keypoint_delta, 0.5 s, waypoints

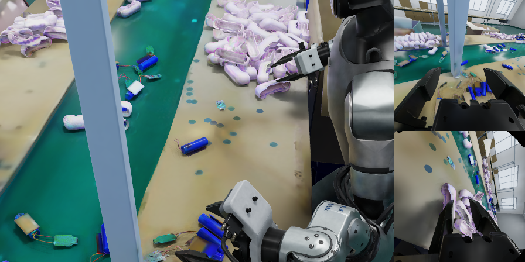R 193 660 1101, -86 48 15, -34 -77 54, 29. L 3 554 503, -83 27 50, 49 -9 87, 82. Camera 721, 0 60 80, 100 0 0

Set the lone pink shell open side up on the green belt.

R505500508499500491501510490
